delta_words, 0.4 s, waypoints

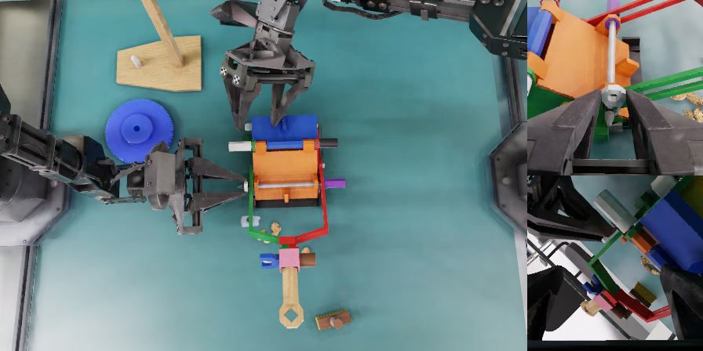R -40 675 244, -30 63 -71, 70 66 29, 70. L -74 730 148, 96 27 3, 3 4 -100, 16. Camera 792, -4 97 22, 100 5 0

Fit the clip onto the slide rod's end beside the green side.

R right 0 tipaway 0 open 1 L right 1 down 5 tipaway 0 close 16
